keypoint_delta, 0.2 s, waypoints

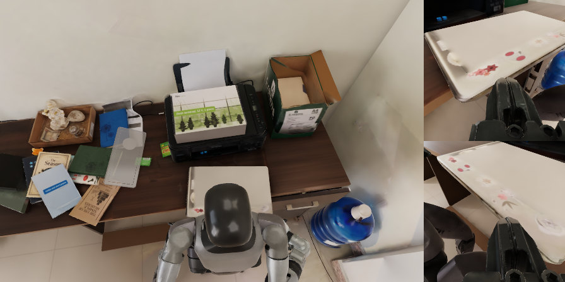R 190 1013 235, -71 35 61, 65 -1 76, 0. L -77 1018 232, 59 25 76, 79 0 -61, 0. Camera 1066, -1 86 52, 100 1 0

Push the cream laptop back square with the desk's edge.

R498501493503504500503505500 L502502493500504499500504499
